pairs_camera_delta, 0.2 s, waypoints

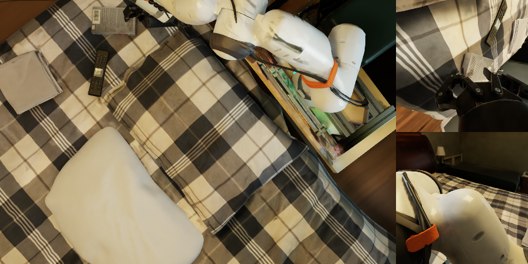R -252 -440 1592, -59 21 78, -76 20 -62, 62. Camera 1593, 1 -8 -100

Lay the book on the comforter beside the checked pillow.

position x=+19 y=+3 z=-64 rotation rx=+1.2 ry=+9.8 rz=-0.3
